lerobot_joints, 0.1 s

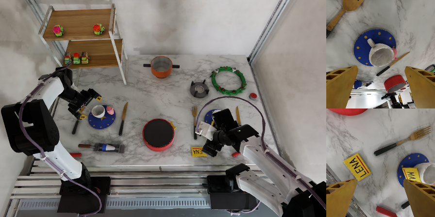R joints 23 54 30 -45 -2 -43, 183 -227 75, 31 16 -94, 87 -45 21, 89. L joints 13 102 73 -58 18 -35, 337 320 94, 13 -30 -94, 71 -63 30, 88. Camera -109 -6 850, 50 -1 -86, -1 -100 1
{"right_j1.pos": 22.8, "right_j2.pos": 54.3, "right_j3.pos": 30.3, "right_j4.pos": -45.4, "right_j5.pos": -2.2, "right_j6.pos": -42.7, "right_grip.pos": 96, "left_j1.pos": 13.2, "left_j2.pos": 101.8, "left_j3.pos": 73.2, "left_j4.pos": -57.6, "left_j5.pos": 18.3, "left_j6.pos": -35.1, "left_grip.pos": 95}

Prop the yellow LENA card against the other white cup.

{"right_j1.pos": 28.3, "right_j2.pos": 65.2, "right_j3.pos": 38.5, "right_j4.pos": -56.9, "right_j5.pos": -8.2, "right_j6.pos": -61.8, "right_grip.pos": 96, "left_j1.pos": 13.2, "left_j2.pos": 101.8, "left_j3.pos": 73.2, "left_j4.pos": -57.6, "left_j5.pos": 18.3, "left_j6.pos": -35.1, "left_grip.pos": 96}
